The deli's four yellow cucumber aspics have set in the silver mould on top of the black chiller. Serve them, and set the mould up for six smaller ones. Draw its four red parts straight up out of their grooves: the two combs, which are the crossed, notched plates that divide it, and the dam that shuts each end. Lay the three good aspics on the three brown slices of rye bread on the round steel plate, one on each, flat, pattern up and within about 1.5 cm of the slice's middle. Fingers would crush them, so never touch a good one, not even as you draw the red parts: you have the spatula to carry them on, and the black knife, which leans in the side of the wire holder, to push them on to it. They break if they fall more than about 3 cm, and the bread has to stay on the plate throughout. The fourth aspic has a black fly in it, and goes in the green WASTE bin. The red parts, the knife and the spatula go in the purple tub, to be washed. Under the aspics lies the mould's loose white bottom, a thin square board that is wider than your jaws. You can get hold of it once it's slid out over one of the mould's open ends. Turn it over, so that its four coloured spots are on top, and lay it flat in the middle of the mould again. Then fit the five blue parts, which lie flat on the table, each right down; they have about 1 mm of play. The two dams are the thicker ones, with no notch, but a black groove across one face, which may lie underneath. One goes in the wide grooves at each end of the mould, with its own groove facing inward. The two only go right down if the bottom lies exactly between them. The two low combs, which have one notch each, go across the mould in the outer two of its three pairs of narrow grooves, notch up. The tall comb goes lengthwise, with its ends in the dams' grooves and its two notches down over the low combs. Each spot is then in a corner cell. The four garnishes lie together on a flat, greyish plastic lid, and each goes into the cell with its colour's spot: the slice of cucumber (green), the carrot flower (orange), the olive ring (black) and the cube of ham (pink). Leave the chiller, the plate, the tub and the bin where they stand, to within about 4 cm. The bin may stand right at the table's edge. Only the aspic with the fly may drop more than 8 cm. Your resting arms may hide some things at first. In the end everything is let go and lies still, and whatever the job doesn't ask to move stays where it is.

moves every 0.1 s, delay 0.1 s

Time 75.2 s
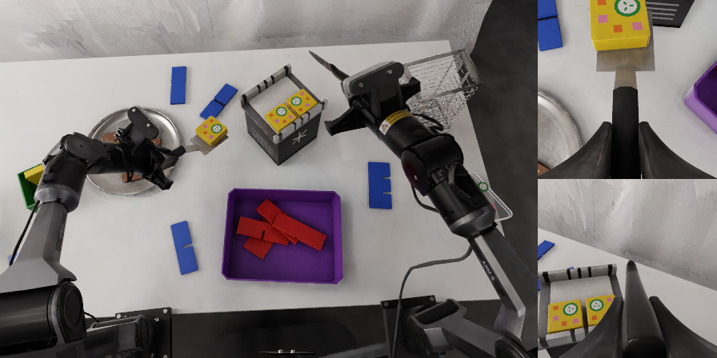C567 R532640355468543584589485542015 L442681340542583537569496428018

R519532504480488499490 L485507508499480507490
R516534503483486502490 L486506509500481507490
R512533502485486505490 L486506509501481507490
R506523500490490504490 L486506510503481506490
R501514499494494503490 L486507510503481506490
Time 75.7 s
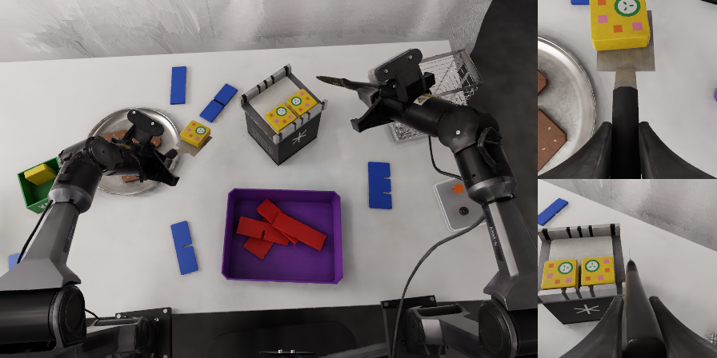C567 R541649358458559569583494556015 L437687341523590538584501446018

R498507498496497502490 L485507511505481505490
R498506498497498502490 L485507512505480504490
R498507498496498501490 L485509512506480503490
R498507498496498501490 L485510513507481503490
R498506498497499501490 L485511513508481502490
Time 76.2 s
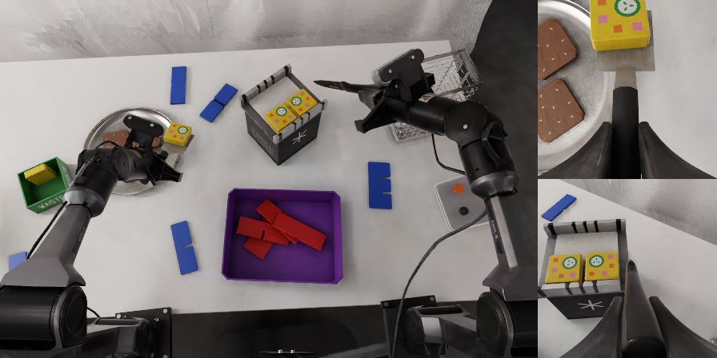C567 R541651357454559566581497559015 L431693342506591542595508469018

R499504499 L485511513509482501490
L485511514510482500490
L486511514510482498490
L486511514511483496490
L487511514511484495490
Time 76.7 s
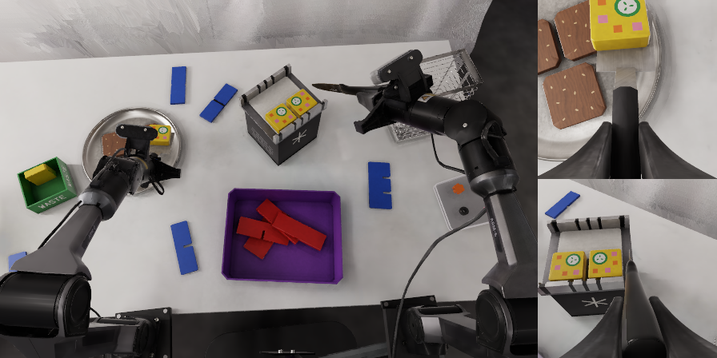C567 R540651357454560565581498559015 L424700344491588546599513495018

L487511514511485493490
L487511514511485492490
L487510513510485490490
L488510512510486489490
L493505510507491491490
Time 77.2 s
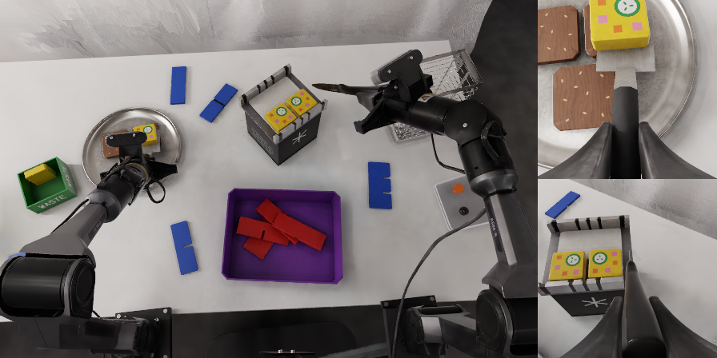C567 R540651357454560565581498559015 L419707347486584552598506517018

L498500507506495494490
L501496506504499497490
L501495505504500497490
L501495504503501498490
L501495504503501498490
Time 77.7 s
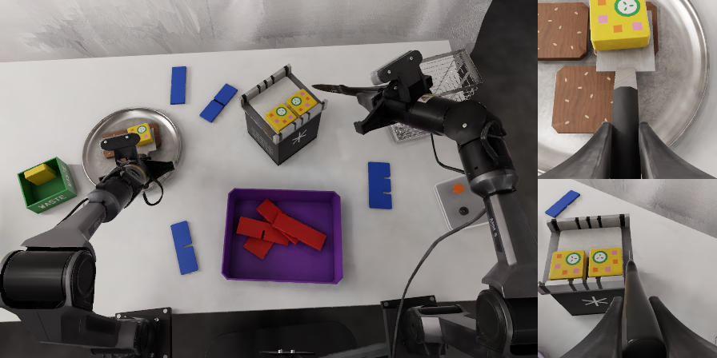C567 R540652357454560565581498559015 L417709348486583554597501524018

L501496503
L501497502
L501497501
L500498501
L500498500
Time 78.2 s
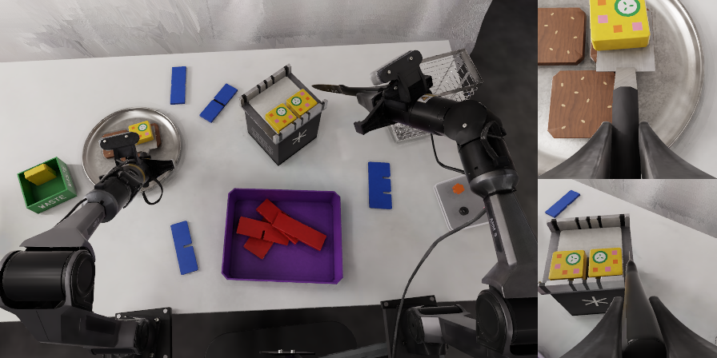C567 R540652357454560565581498559015 L417708349487582556597499523018

L500498500
hold
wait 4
L501503503495500499490
L502506506489500498490
L501508506487500498490
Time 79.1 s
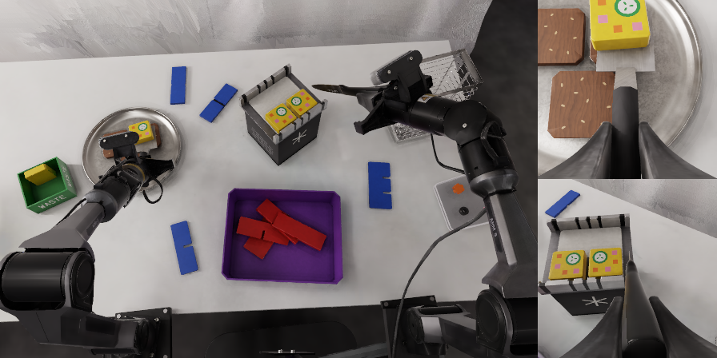C567 R540652357454560565581498559015 L417708350488583555597499523018

L501509504486499497490
L500508501490499498490
L500506500494500499490
L499502501495500500490
L499500503494500500490
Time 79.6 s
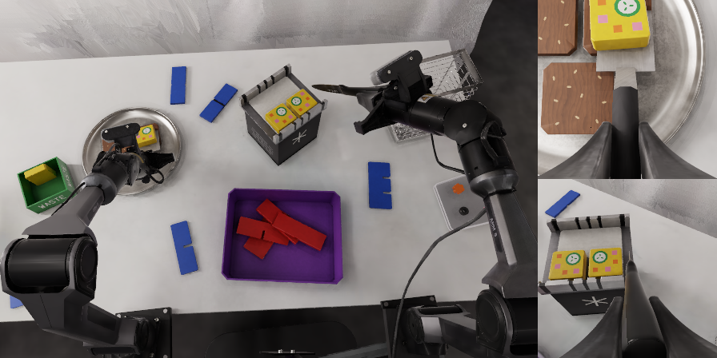C567 R540652357454560565581498559015 L418710351491589544597499524018

L499498503493500499490
L499498502493500499490
L499498502492500499490
L499498502492500499490
L499499502492500499490
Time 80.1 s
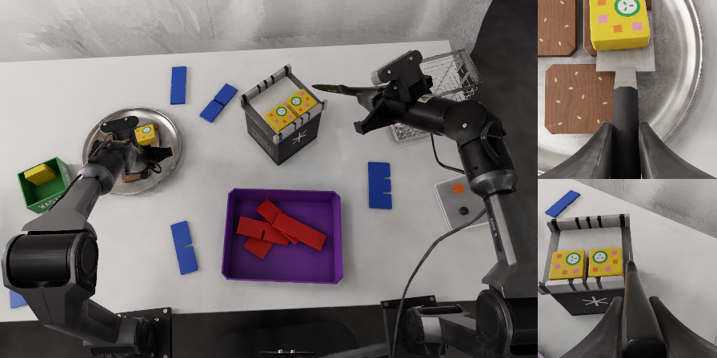C567 R540652357454560565581498559015 L418707352492592537597499523018

L499499501492499499490
L499499501492499499490
L499499501492500499490
L499501500493500499490
L500503499495500499490
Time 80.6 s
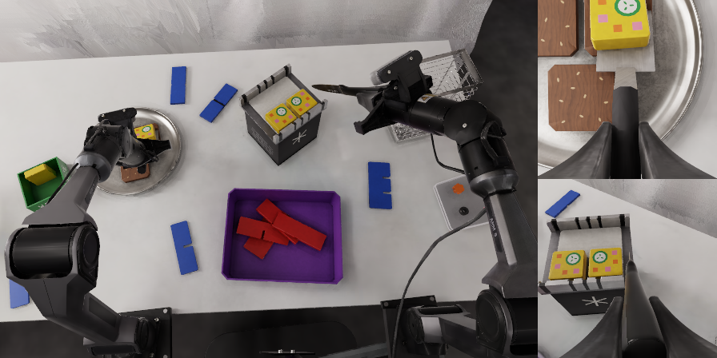C567 R540652357454560565581498559015 L417705353493595531597499524018

L501503495497500499490
L503502491
L504501485
L505501480
L505500477
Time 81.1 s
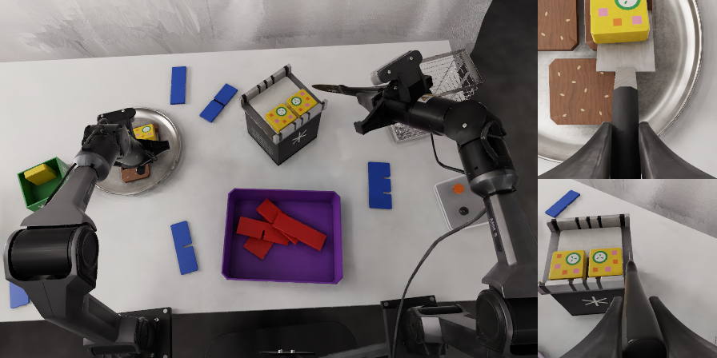C567 R540652357454560565581498559015 L418705351494596529597499524018

L505500477
L507499477501500501490
L508498477504500501490
L508496474511500502490
L508495472517501504490
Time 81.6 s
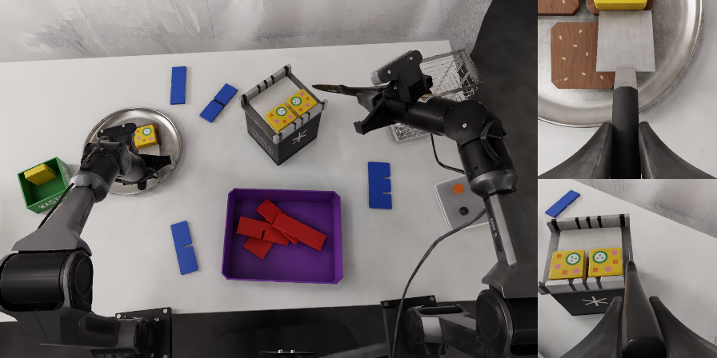C567 R540652357454560565581498559015 L420703341494595530597498524018

L511493472519505504490
L513490475518510503490
L518484478513518501490
L522480480509525501490
L526478484506531501490
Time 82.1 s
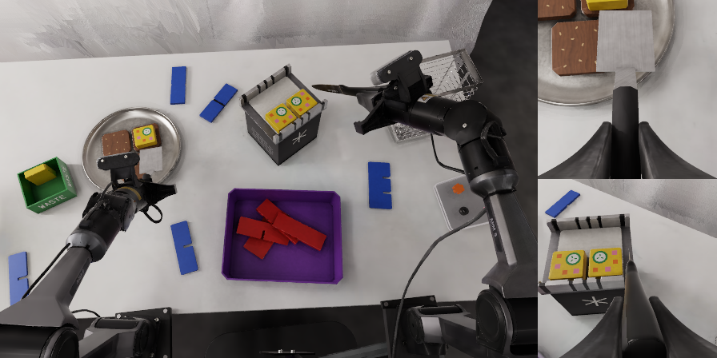C567 R540652357454560565581498559015 L425698330495585552599498512018

L528477486504533500490
L528478488502534500490
L530478490501535499490
L532474496502536499490
L534472500503536499490
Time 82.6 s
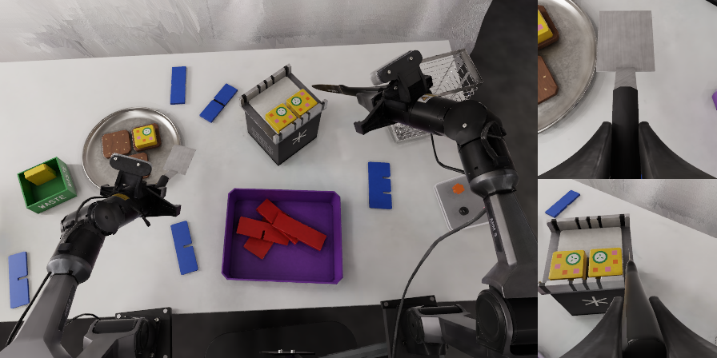C567 R540652357454560565581498559015 L434690326518582554596498471018

L536474504502534499490
L537478507501532499490
L538485510499527499490
L539489512498523500490
L541494515497517500490
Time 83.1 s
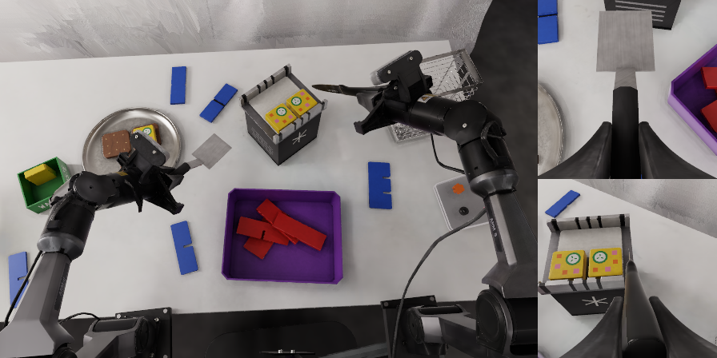C567 R540652357454560565581498559015 L448678329542579545572501431018

L540498517497512500490
L535503517496507501490
L530506517496503501490
L519505512497501501490
L510504507
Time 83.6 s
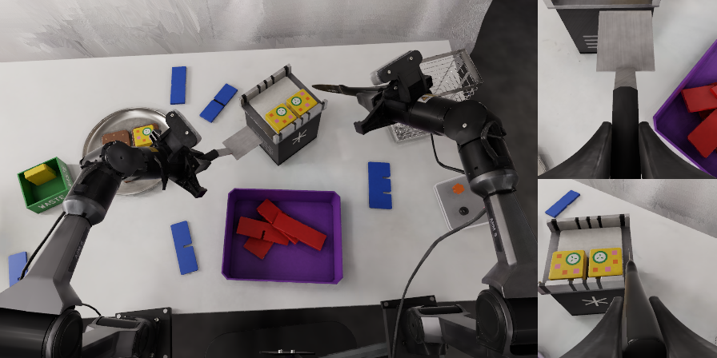C567 R540652357454560565581498559015 L462677336547580537562500421018

L504504502
L503503501
L502503501
L502503501
L501502500
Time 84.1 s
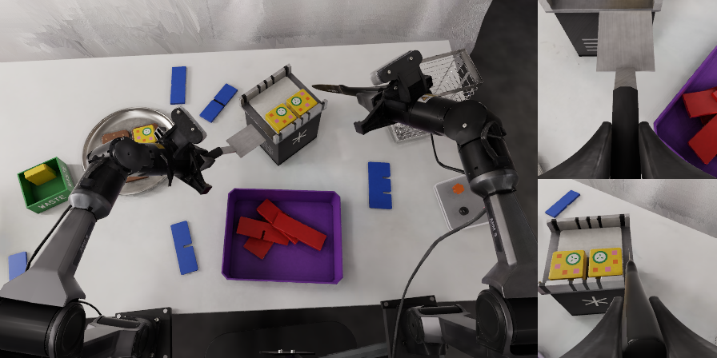C567 R540652357454560565581498559015 L463677338547581537562500421018

hold
hold
hold
R500507501 L508501506
R499514501 L515503512498500500490
R499516501 L514510511
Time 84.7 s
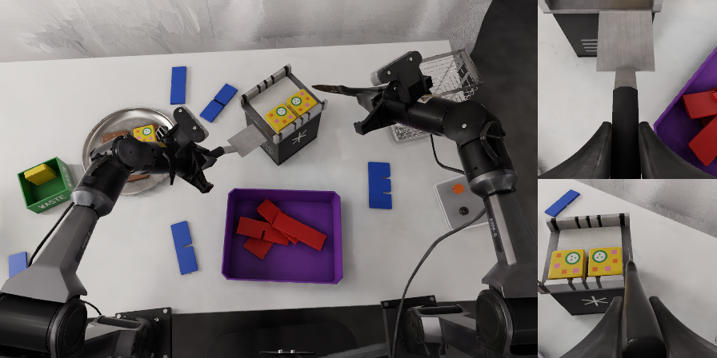C567 R540653357454560565581498559015 L465678339547581536561499421018

R498515501500499501490 L509517508
R498509501 L503513504
R497504501 L501508501
R496500499 L503505501
R494500496 L507504503
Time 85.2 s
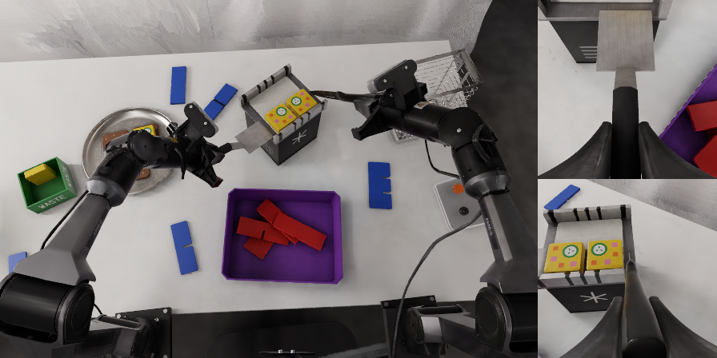C567 R540657357453560564580499560015 L467681342546581536562499421018

R491500494 L506504502
R490500493 L504504501
R490499492 L501503500
R490500491 L501501500
R488500489
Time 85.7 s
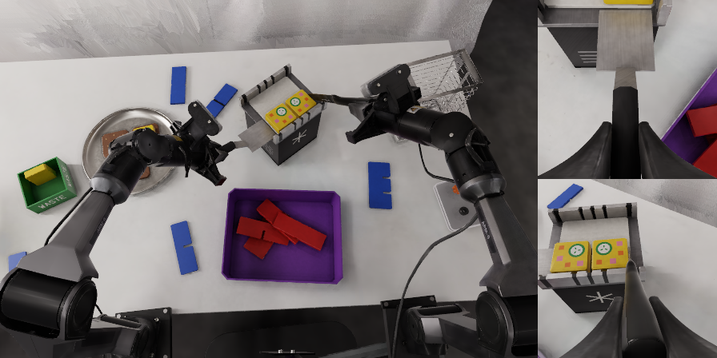C567 R537659356453560564580500559015 L469681343547581535562499421018

R485499487
R484498485 L500502499
R484498485 L500502499
R488498488 L500502498
R490498490 L500502498
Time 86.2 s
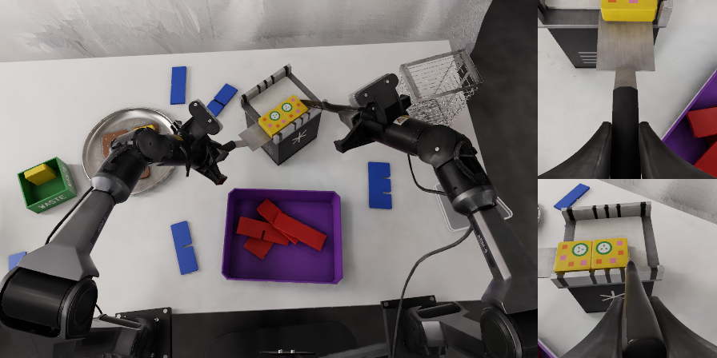C567 R532659352453560565581499559015 L469681343546581535562499422018

R491498490 L500502499
R491498490
R491498490
R494498493
R494498493
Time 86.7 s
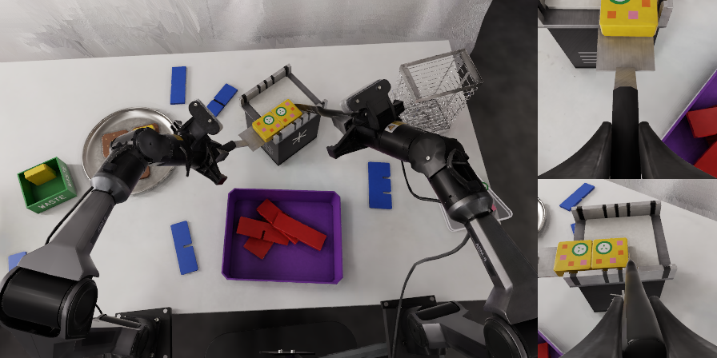C567 R529659349453560565581499559015 L469681343546581535562499422018

R493498492
R493498492
R495498494
R498498496
R499498496
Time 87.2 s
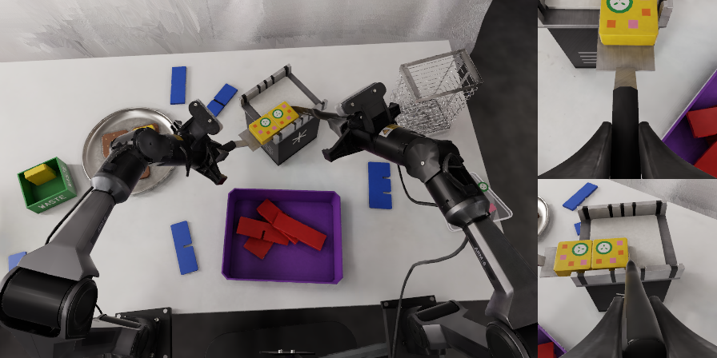C567 R527659348453560565581499559015 L469681343546581535562499422018

R499498496
R499498496
R499498497
R499499498
hold
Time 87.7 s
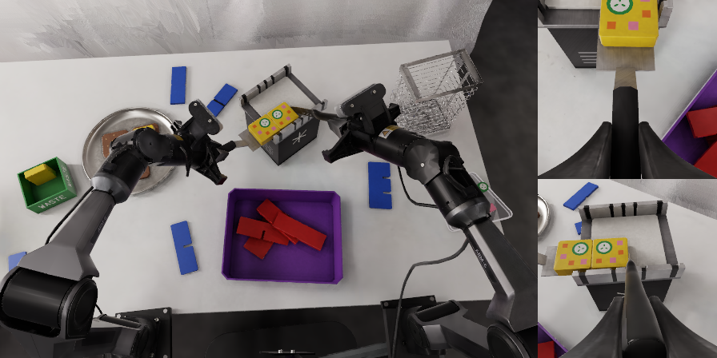C567 R527659347453560565581499559015 L469681343546581535562499422018

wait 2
L499497501502500498490
L499494502503500496490
L496485500504500494490
L494476498506499492490
L485475491505499494490
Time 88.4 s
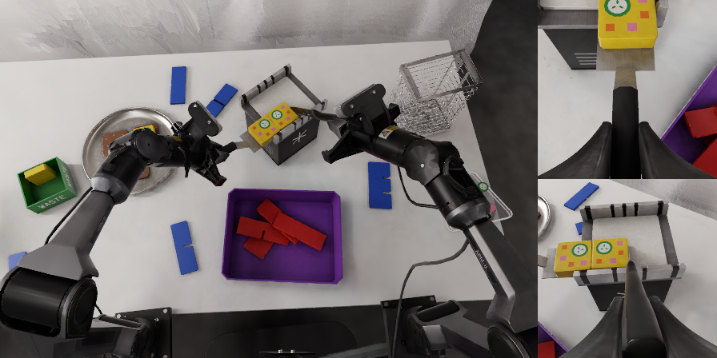C567 R527659347453560565580498559015 L469681342549580535561497421018

L476476486506498495490
L470482481505498497490
L467487479505499498490
L468491481504498498490
L469493483504497498490
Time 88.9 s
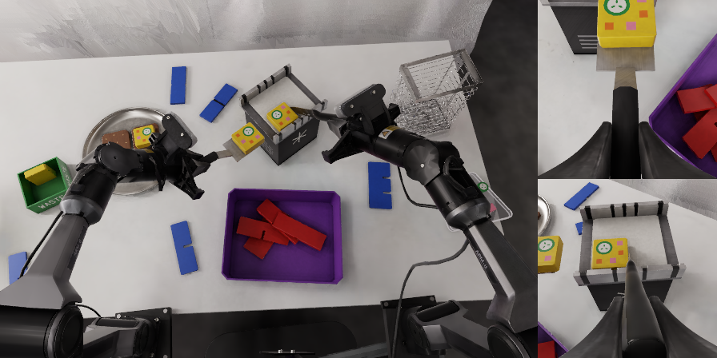C567 R527659347453560565580498559015 L459678334551578536561496421018

L468497489504493498490
L466500493504489499490
L464504498504484499490
L462506502504481499490
L462506508504479500490
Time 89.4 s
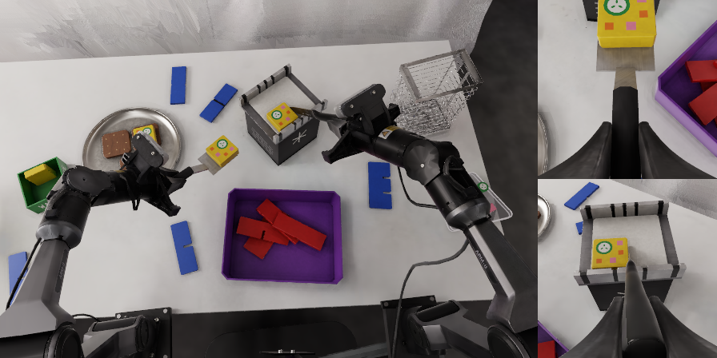C567 R527659347453560565580498560015 L446682328548579539569494428018

L462506510505478500490
L463506512505478500490
L463506512504478500490
L463506513504478501490
L463507513503478501490
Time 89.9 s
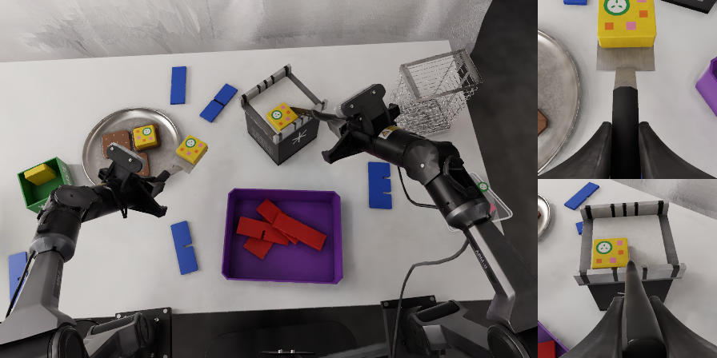C567 R527659347453560565580498560015 L433689329535579550585495447018

L463509514503477501490
L463510515502477500490
L463510516502477500490
L463510517502477500490
L463510518502476501490
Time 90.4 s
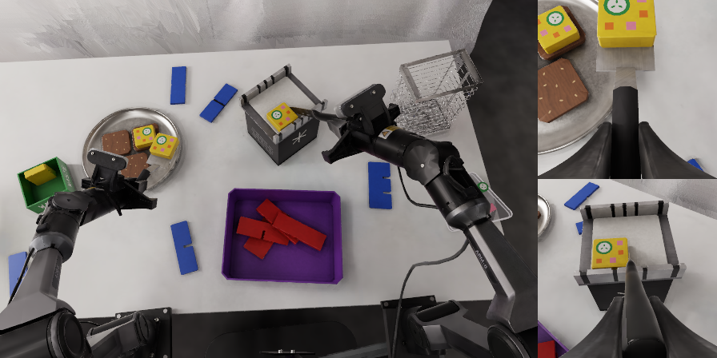C567 R527659347453560565580498560015 L420696332521581555596495471018

L462511519502476501490
L462510520502476502490
L462510520503477502490
L461508523503477502490
L460506525504477503490
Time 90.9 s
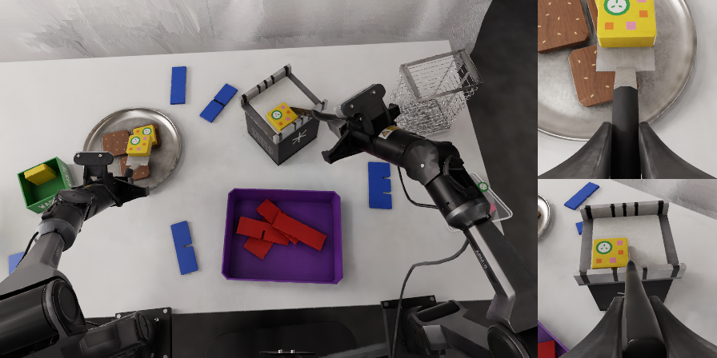C567 R527659347453560565580498560015 L409705337505583556600495498018

L462503526504478502490
L463502525504480503490
L474497519504487503490
L483492514504493504490
L489488510505497504490
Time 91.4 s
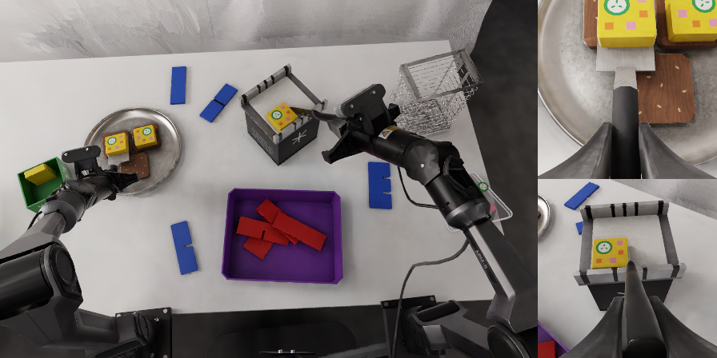C567 R527659347453560565580498560015 L398711342492584553598496522018

L491487510505497503490
L491486510506498503490
L491486510506498503490
L492488508505498503490
L494491505503498502490
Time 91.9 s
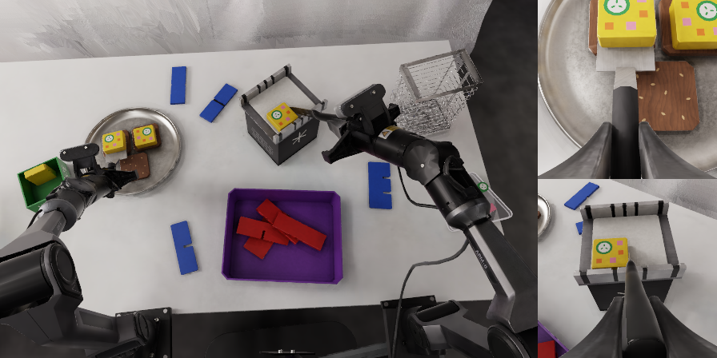C567 R527659347453560565580498560015 L397710343490584554597497523018

L496494502
L498496501
L499498500
hold
hold
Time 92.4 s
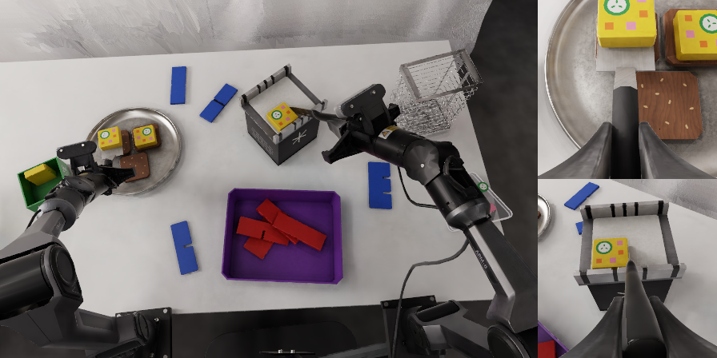C567 R527659347453560565580498560015 L396708345488582556597498524018

hold
hold
L501503503494500499490
L501506505488500498490
L500509504485500497490
L502515500483501497490
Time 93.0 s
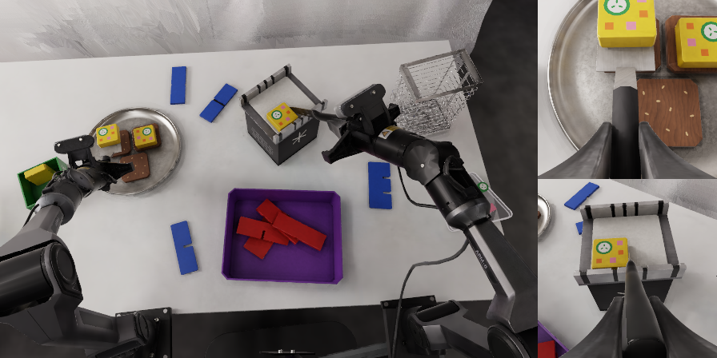C567 R527659347453560565580498560015 L395707346488583554597498525018

L503514497487501497490
L504511496492500498490
L504507497493500498490
L503504498493500498490
L503502499492501498490
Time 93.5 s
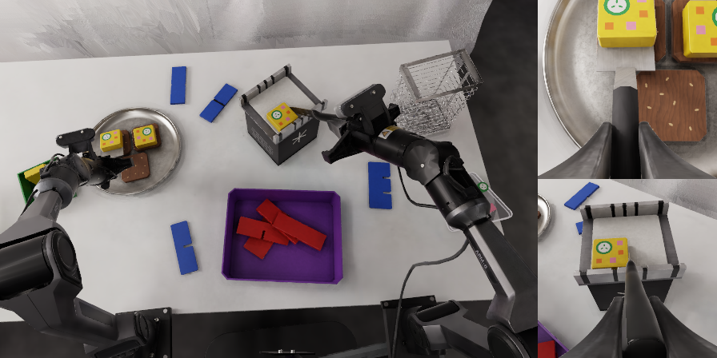C567 R527659347453560565580498560015 L394709347490590543597499525018

L503501498491501498490
L503502498491501498490
L503502498491501497490
L503503498491501497490
L503502498491500497490
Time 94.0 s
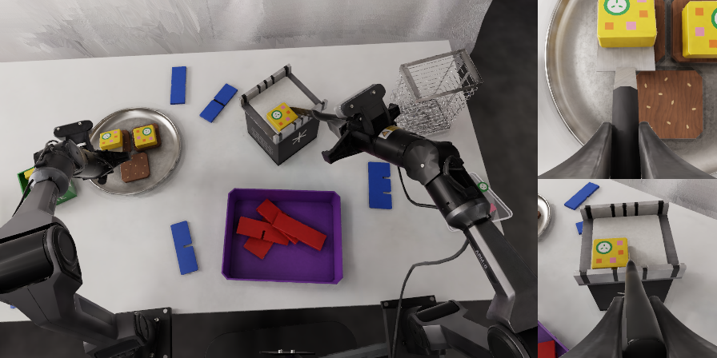C567 R527659347453560565580498560015 L394706348492593535597499525018

L503502498491500498490
L503502498490500498490
L503504497492501498490
L504506496494501499490
L504506492496501499490
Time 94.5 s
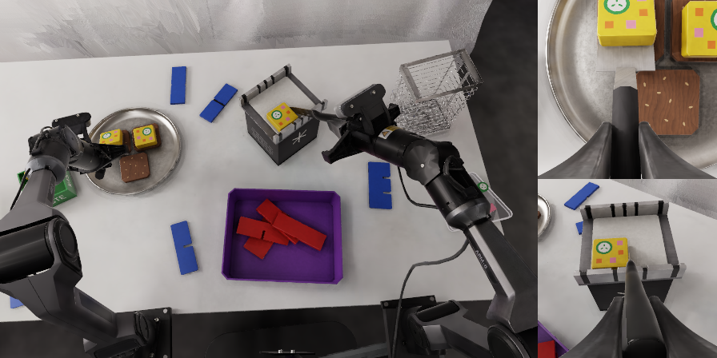C567 R527659347453560565580498560015 L394704349494596528597499525018

L504505488496500499490
L505504482496500499490
L507504476496500499490
L507504472496501499490
L507504471497501499490
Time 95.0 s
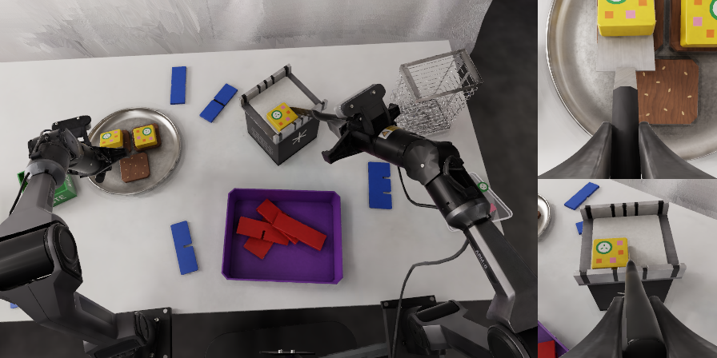C567 R527659347453560565580498560015 L395704346494596527597499525018

L507503471500501500490
L507502471503501500490
L507501469511501502490
L509499467517501503490
L516496468518506502490
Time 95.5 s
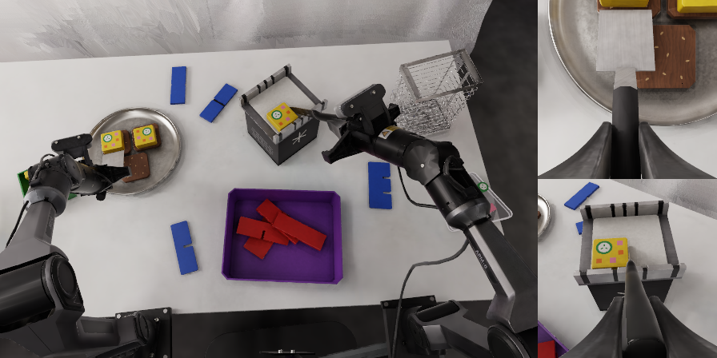C567 R527659347453560565580498560015 L398702336492595531597500524018

L521494470517510502490
L531488476511519500490
L539485480507525499490
L547482485503531499490
L553482485501534498490
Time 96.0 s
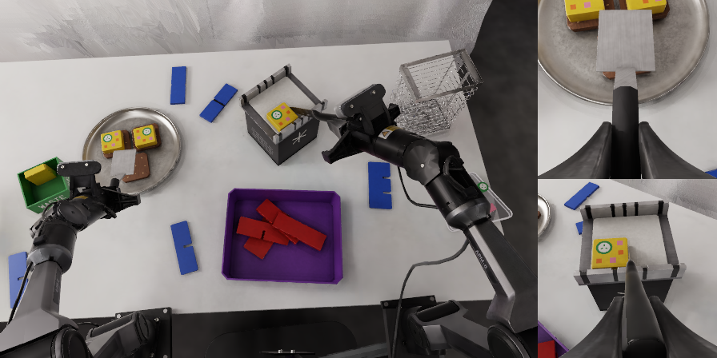C567 R527659347453560565580498560015 L408695326499584555600500503018

L556483488499535497490
L559480492499536497490
L561478498500536497490
L561477500501536498490
L560479503500534497490
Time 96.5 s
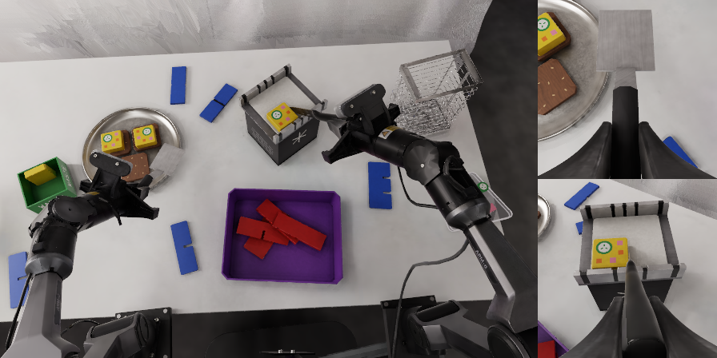C567 R527659347453560565580498560015 L429685325525582552590500457018

L559482505499532497490
L556489508498527498490
L553493511497523498490
L550499515496516499490
L548503518495511500490
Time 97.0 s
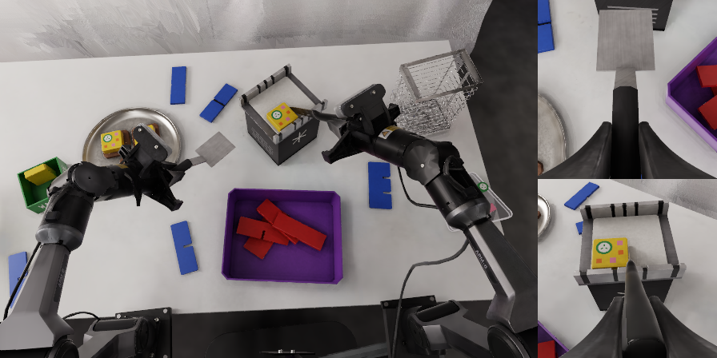C567 R527659347453560565580498560015 L450676331543580542568502426018

L540507517495506500490
L532509517495502501490
L519510511496501500490
L510509504496500500490
L504508500497500500490
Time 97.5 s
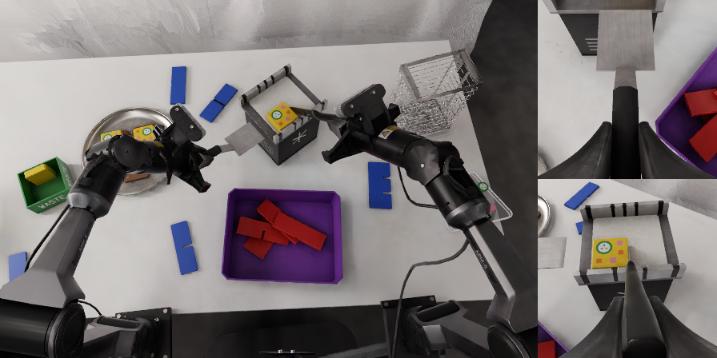C567 R527659347453560565580498560015 L462676338545581537562501422018

L503507498
L503507498
L503507498
L502506498
L502505499
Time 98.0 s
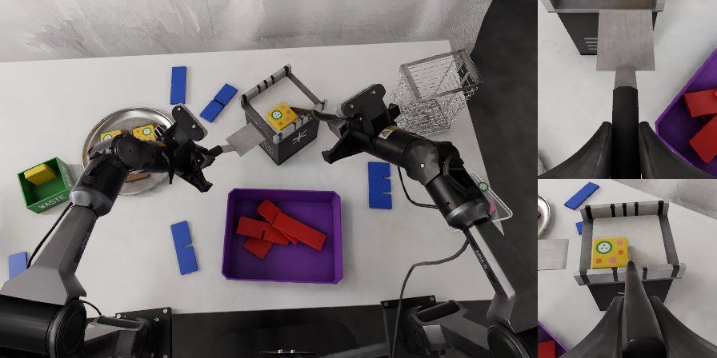C567 R527659347453560565580498560015 L463677338545582536562500422018

L501503499
L501502499
hold
hold
L508502504
L515504510500500499490
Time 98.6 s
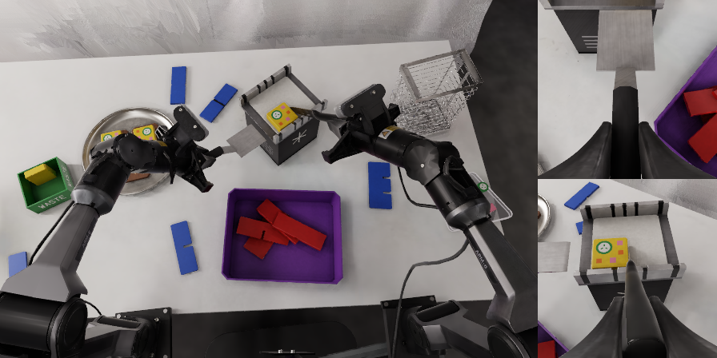C567 R527659347453560565580498560015 L464678338545582535562499422018

L514510511
L509514510
L504510507
L503505505
L506500506
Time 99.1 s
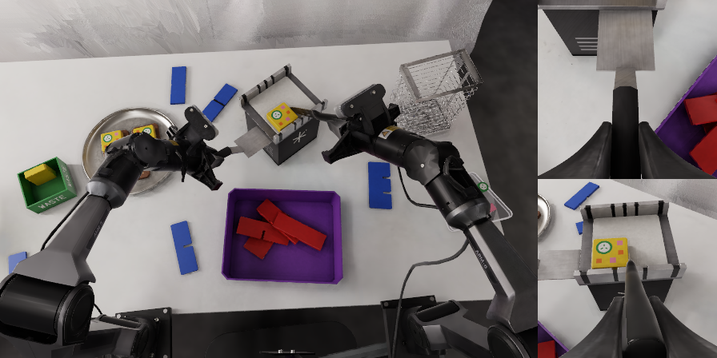C567 R527659347453560565580498560015 L467683341545582534562498422018

L508499506
L507498505
L504496505
L502495505
L503494505
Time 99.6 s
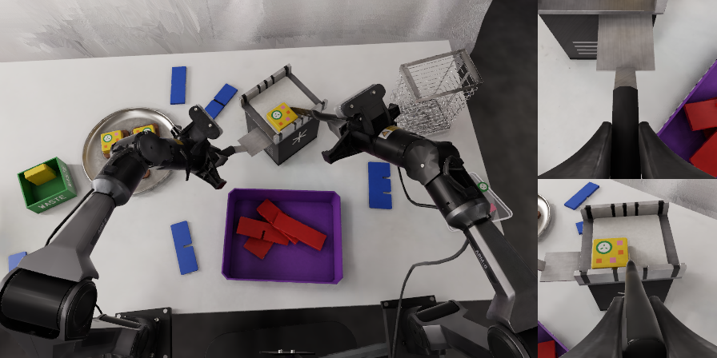C567 R527659347453560565580498560015 L469683341545583534562498422018

L503494505
L502494505
R496500497 L502494505
R491500493 L502495505
R487500490 L502495504
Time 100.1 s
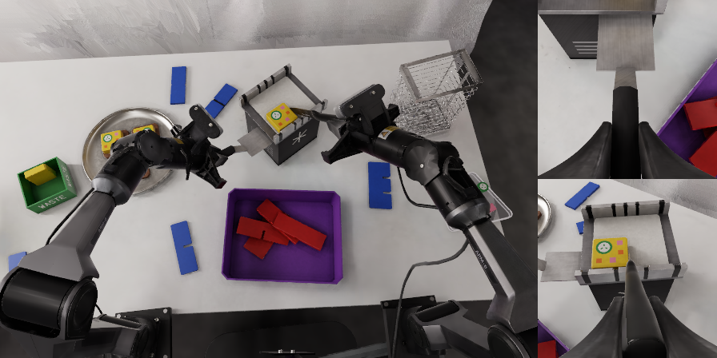C567 R526659346453561564580499560015 L469683341545583533562497422018

R487499490 L502495504
R487499491500501501490 L502496504
R488499492 L502496504
R492499494 L502496504
R493500495 L502496504
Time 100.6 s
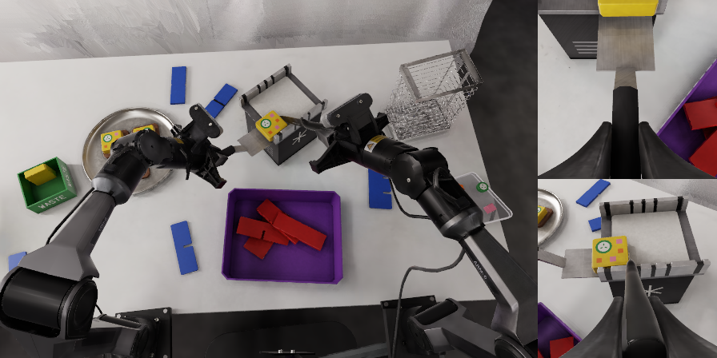C567 R520659341453561563580500560015 L469683341545583533562497422018

R494500496 L502496504
R493499496 L502496504
R494499497 L502496504
R494500497 L502496504
R494500497 L502496504
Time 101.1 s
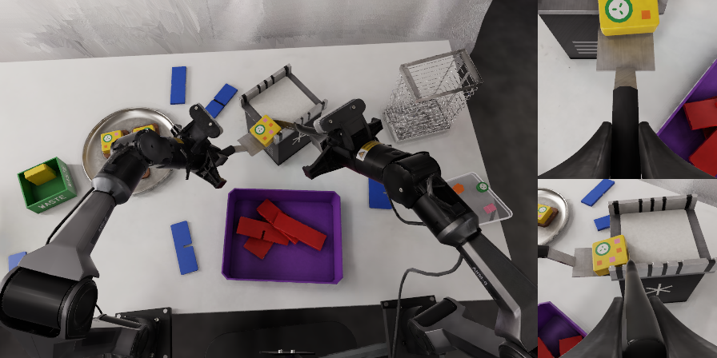C567 R518659339453561563580500560015 L469683341545583533562497422018

R495500497 L502496504
R497500499 L502496504
L502496504
L502496504
L502496504
